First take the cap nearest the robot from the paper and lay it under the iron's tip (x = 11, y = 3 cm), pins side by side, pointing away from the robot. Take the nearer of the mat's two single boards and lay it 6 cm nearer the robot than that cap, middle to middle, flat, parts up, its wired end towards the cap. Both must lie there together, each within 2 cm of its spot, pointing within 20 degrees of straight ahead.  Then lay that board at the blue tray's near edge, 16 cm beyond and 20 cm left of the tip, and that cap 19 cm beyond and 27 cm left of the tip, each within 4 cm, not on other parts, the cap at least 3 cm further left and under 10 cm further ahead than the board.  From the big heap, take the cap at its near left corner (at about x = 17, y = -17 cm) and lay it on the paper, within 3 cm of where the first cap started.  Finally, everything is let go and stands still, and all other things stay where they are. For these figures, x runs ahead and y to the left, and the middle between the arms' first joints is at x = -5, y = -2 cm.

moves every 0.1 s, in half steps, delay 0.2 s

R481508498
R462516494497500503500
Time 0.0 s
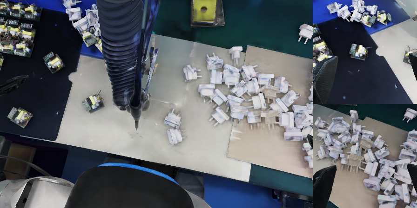C578 R591639265474564572596507528083e570624203 L419643298552559561579494439083e417628235

R439520493497500503500
R429520493497500505500
R423522493497500505500e474516467
R423524493495500505500e475514469
R416526492495498505500
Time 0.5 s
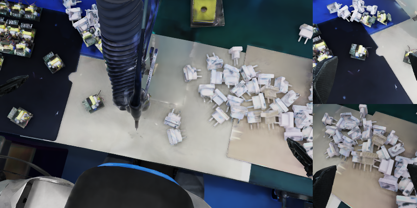C578 R581644263473566570596510527083e566628199 L419643298552559561579494439083e417628235

R417528494495498507500
R418530490493498506500
R418530490493498506500
R417532488493498506500
R417532488493498506500
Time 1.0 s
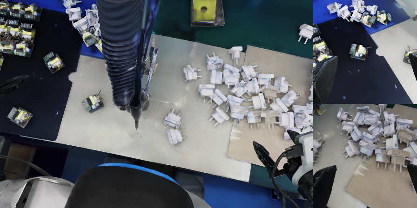C578 R564649262471567568595514527083e560632194 L419643298552559561579494439083e417628235

R415534488493498506500
R415534488492498508500
R413534488492498508500
R405530488494494510500e527430455
R400520493500494510500
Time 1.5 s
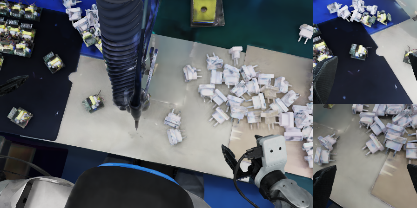C578 R548657259470571564595518524083e554635191 L419643298552559561579494439083e417628235

R400518500501496514483
R400516504501500514483
R420512501501500514491
R425510496499500513479
R432510499498502511480
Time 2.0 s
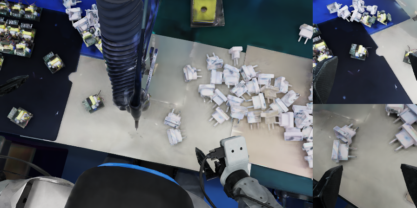C578 R532664258468573561595519526067e562623188 L419643298552559561579494439083e417628235

R434512496498498509489
R449508491496498511500
R459506491497498507480
R463506492497498503480
R462504494499498504490
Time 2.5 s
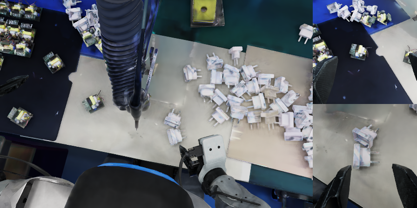C578 R522667259466572561594524525042e564626194 L419643298552559561579494439083e417628235

R466502493499496504500
R468502493
R470500494
R470502494e499510513
R470502496e502510516
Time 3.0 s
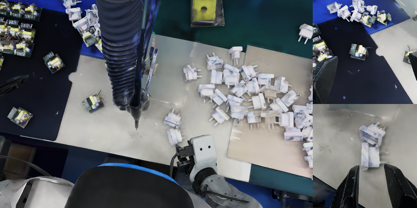C578 R517668259466572560594524525027e562631196 L419643298552559561579494439083e417628235

R476500495499498506500
R482500494497500507500
R487498495
R487498495
R487496495
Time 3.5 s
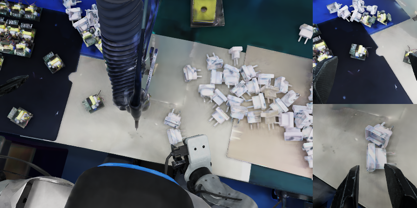C578 R515669259466572560594524525027e562632198 L419643298552559561579494439083e417628235

R487496495
R489496494
R493498497
R496498499
hold
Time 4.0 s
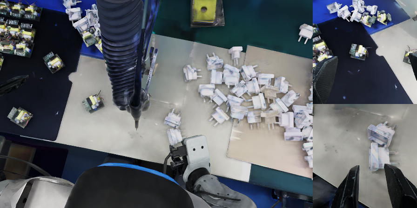C578 R513669259465572560594525525027e562633198 L419643298552559561579494439083e417628235

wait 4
R499508504
R498516509
R500530516
R500536518
R500534518
R503524512
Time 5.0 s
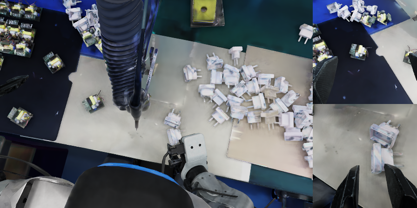C578 R512672260463572559593527525027e560635199 L419643298552559561579494439083e417628235

R503512505
R502504502
R502504502500500498492
R502502502500500498492
R502502500500500500485
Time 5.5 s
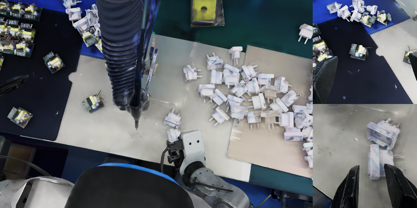C578 R512675262464572559593526525026e559636200 L419643298552559561579494439083e417628235

R502502500500500500487
R502502500500500500490
R502502500500502498492
R502502500500502498495
R502502500500500498495e505496505
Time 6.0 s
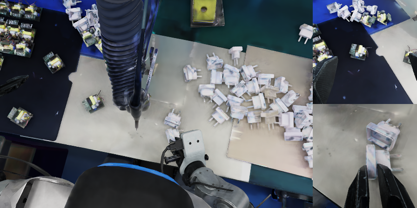C578 R512675262463572560593526526010e559636200 L419643298552559561579494439083e417628235

R502496498
R503492495
R506480490
R508466488
R503470493
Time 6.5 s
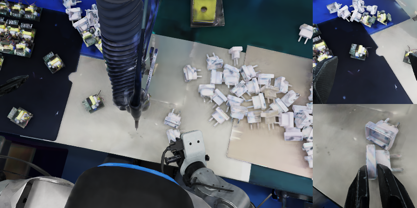C578 R513675261465572559593525526010e560636200 L419643298552559561579494439083e417628235

R500482500
R498492502
R498494502
R498494502
R498494502
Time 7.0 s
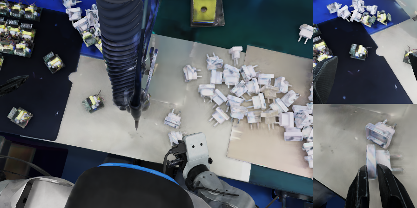C578 R514672260465572559593525525010e562634199 L419643298552559561579494439083e417628235

R500496502
hold
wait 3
R494498499502494502491
R488498501504486501491
R478498501510472500491
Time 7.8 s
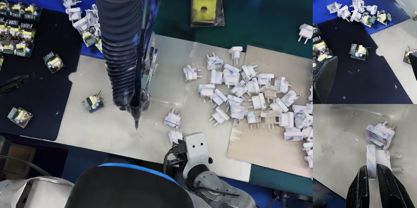C578 R513671260464572559593525526010e562633200 L419643298552559561579494439083e417628235

R471500500512462499491
R469502499512458497491
R467500499512458499491
R467502497512458497491
R469504497512458497491
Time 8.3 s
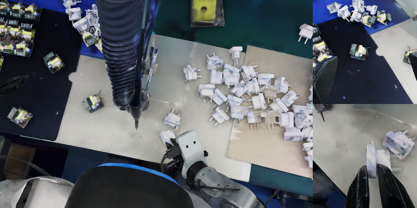C578 R508670260450567554584524549010e565633204 L419643298552559561579494439083e417628235

R469502499512456497491
R469504497512456497491
R469504499512458499491
R471506500512458499491
R472506504514458499491
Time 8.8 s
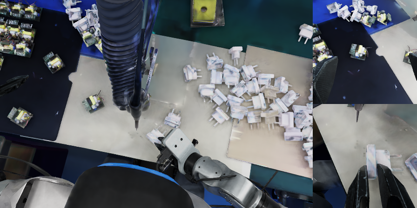C578 R501669260434563541563517576010e567633213 L419643298552559561579494439083e417628235

R473508506514456499491
R475512510512460499491
R482514510512464497491
R488514509510472498491
R490512508508480498491
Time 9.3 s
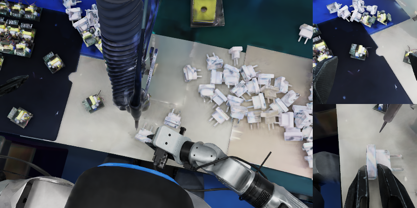C578 R494671261423560523536510593010e566634222 L419643298552559561579494439083e417628235

R490512510506486499491
R490512510506488499491
R490512512506490499491
R494508510506492499491
R498502509
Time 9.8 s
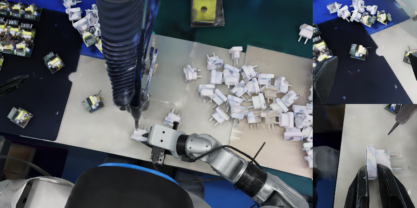C578 R492674261421559514522507597010e564635227 L419643298552559561579494439083e417628235

R500498508
R500498510
R500498510
R500498510
R499498506
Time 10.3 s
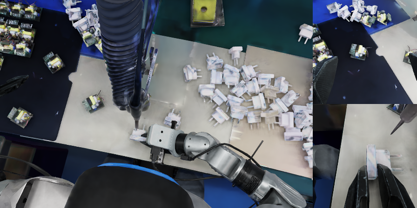C578 R491674262420559513520506598010e564636228 L419643298552559561579494439083e417628235

R501498504
hold
hold
R500500502500502500519 L499504496499506504500
R500500502500502500519 L496510493496512511500
R510494500500504500514 L493518485494522520500
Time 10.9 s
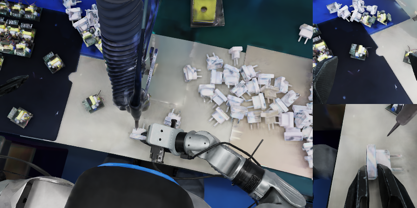C578 R491674262420559513520505598012e564636228 L419643298552559561579495438083e417627235

R520488496 L489522480492528526500e485464489
R541476489500512500500 L489526476490532531500e485458487
R554468484498516500500 L493524477492534528500
R564466486500524502500 L495520485495530524500
R568466491503526503500 L492520483495528524500
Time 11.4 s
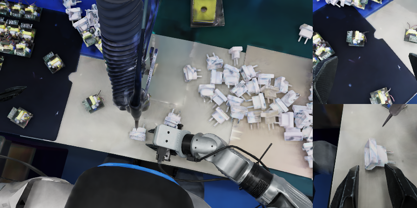C578 R497673261422561516524504597028e567632225 L417647294551572547566503425083e415622234

R562470494503526503500 L490518484495522522500e493468495
R564472500503526503500 L490518484495522522500e493464495
R569474499502528502500 L493514487496522517500
R572478500502530502500 L496512491497522515500
R572476502502530502500e504438462 L491514488496522519500
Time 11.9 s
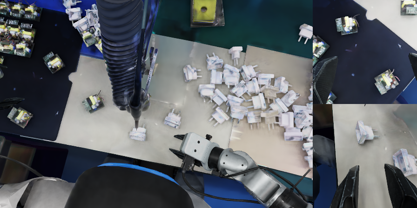C578 R513668258428562531542504591028e574619213 L414651290545583533549508413083e413616233

R577476503504532501500 L488518484495522522500e496468501
R579478503504530499500 L488518484495522522500e496464501
R579476507506530499500 L493514487496522517500
R581478507504532499500 L496512491498522517500
R581480505504532499500 L491514488496520519500
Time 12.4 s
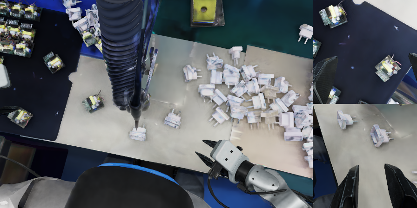C578 R529664256437563546561504579028e575604206 L413654287537590522531510406083e413611234

R583480504505532497500 L487516487495520522500e501474504
R587480503503532497500 L489516486497522521500e501472506
R584482502503532497500 L492514490496522517500
R557488506503522497500 L493514489498524519500
R531498501502512498500 L486518485493528526500
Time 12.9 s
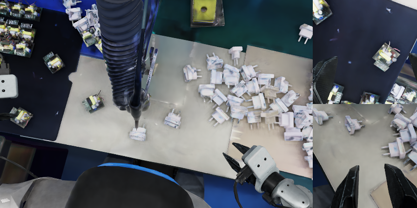C578 R546660256449563559576502565028e574593210 L411657284526596512514508401083e413606235

R516506497498506498500 L483522479492532528500
R513508493496504499500 L484522481494534528500
R510508492495504497500 L484522481495538524500
R510508492 L486518485498540519500e501488506
R508508492 L488514490500542510500
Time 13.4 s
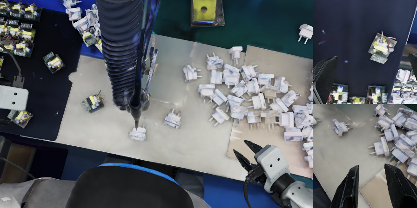C578 R550658257453561563580500560028e574591211 L409661281511599503489504401083e413604236

R505504497 L489508494502544502500
R503504497 L489504498503544495500
L488506492501542496500
L490508490501542496495
L489508488499542496495
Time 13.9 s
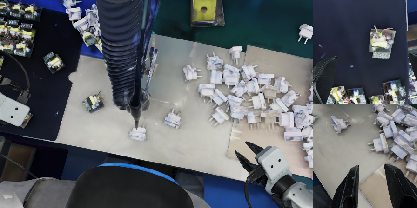C578 R551658256454562563581500559028e574591212 L408663281507600501456504410083e414602239

L486508485497542497495
L483512477496542499500
L481518469492540500500
L478520466490542502500
L480514474493542504500
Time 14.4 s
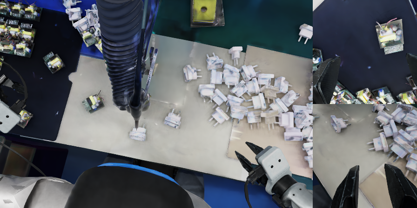C578 R551659256454563563581500559028e574591212 L409663284512599504428512431076e415602244

L477512472493542506500
L481506478495544505495
L477506480495544507495
L478506482496544509500
L479506486498544509500
